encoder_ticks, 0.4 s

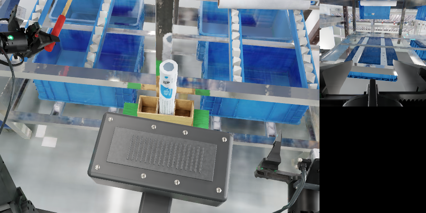R joints 1 3 -1 0 1 -3, 247 -257 185, 100 -1 -7, 1 100 -4, 86. L joints 31 137 90 -21 51 -4, 493 382 10, 60 -56 -57, -12 64 -76, 21. Camera 6 -24 767, 41 8 -91, 19 -98 0
2060,2086,2042,2051,2063,2010,86,2402,3602,3077,1806,2627,1999,21

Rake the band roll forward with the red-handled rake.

2060,2086,2042,2051,2063,2010,86,2403,3610,3081,1780,2613,2001,0
